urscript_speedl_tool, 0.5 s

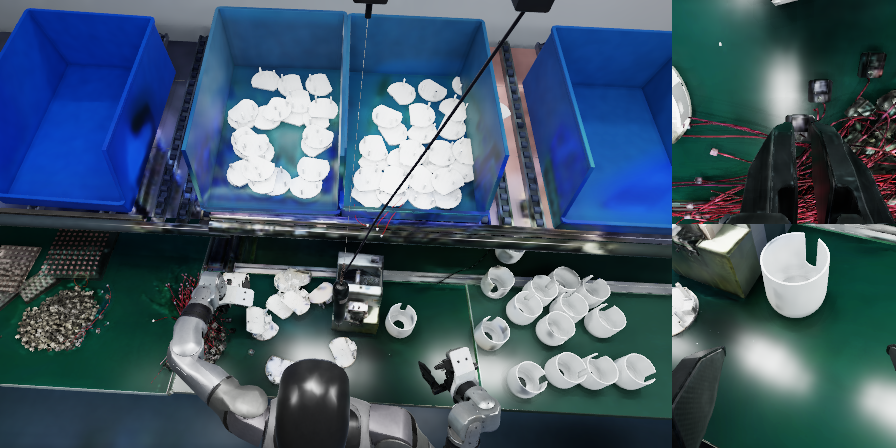R 269 960 268, -31 59 75, 94 6 34, 81. L -279 1070 432, 0 100 -1, -6 -1 -100, 7. Camera 1117, 2 83 56, 100 -3 0

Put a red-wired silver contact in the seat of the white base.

speedl(in_tool([0.000, 0.000, 0.000, 0.00, 0.00, 0.00]), a=5) # right
rq_move(0) # right
speedl(in_tool([-0.001, 0.000, 0.000, 0.00, 0.00, 0.00]), a=5) # left
rq_move(248) # left
